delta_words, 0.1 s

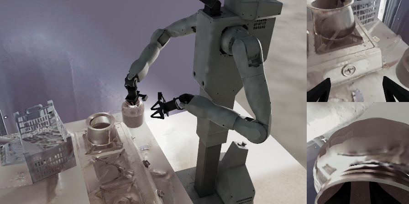R -136 1244 1788, 5 98 17, -36 17 -92, 25. L -5 1107 1508, -91 42 2, 3 0 100, 69. Base. Head 0 54. Camera 1393, 0 56 83, 100 0 0

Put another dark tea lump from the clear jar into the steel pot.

R left 2 down 4 away 1 tipaway 0 close 1 L right 0 tipaway 0 close 1 B500500500 E500500
